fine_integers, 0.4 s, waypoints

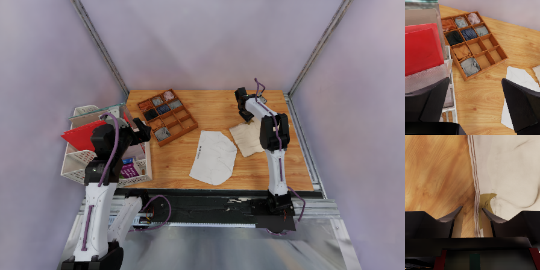R 519 -248 22, 37 -48 -80, -83 -56 -5, 32. L 257 296 281, 94 -3 -35, 5 -97 23, 87. Camera -112 12 860, 51 2 -86, 2 -100 -1
51911,-24805,2235,24246,-13169,8447,3218,25692,29622,28057,24427,2674,16847,8717

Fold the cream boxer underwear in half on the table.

51385,-24621,1165,24408,-13039,8092,3256,25695,29621,28069,24423,2671,16852,8717
